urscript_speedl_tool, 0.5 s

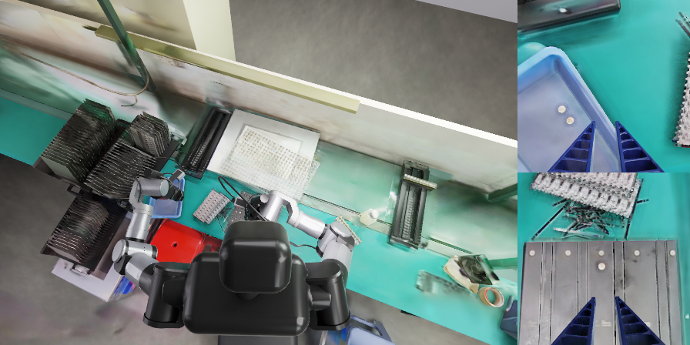R -69 1247 308, -45 88 16, 34 0 94, 22. L -404 1265 403, 16 96 24, 84 -1 -54, 22. Camera 1330, -1 93 38, 100 1 0

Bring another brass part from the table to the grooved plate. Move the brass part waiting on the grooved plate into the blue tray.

speedl(in_tool([-0.104, 0.023, -0.087, -0.07, -0.05, 0.15]), a=5) # right
rq_move(199) # right
speedl(in_tool([0.045, 0.134, -0.010, -0.02, 0.00, 0.10]), a=5) # left
rq_move(198) # left
